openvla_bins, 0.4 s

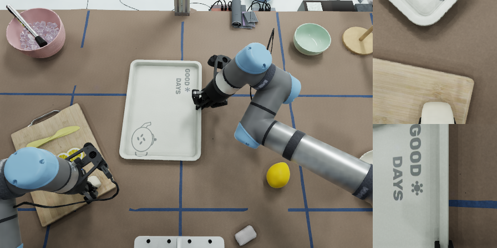R 47 -62 844, -40 32 86, 92 16 36, 12. L -295 187 735, 0 35 94, 66 71 -26, 32. Camera 794, 1 -34 -94

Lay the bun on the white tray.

128 128 128 128 128 128 0 128 125 120 128 128 128 85
